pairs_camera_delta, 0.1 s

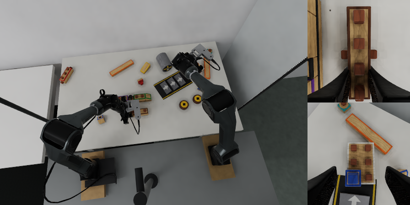R 219 -202 942, 42 3 91, 61 73 -31, 81. L -128 58 922, 28 30 91, 15 92 -35, 31. Camera 908, -2 -37 -93

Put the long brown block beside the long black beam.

R: grip=+1 | L: position x=-2 y=+2 z=+6 rotation rx=-0.1 ry=-0.2 rz=+0.3 grip=-31
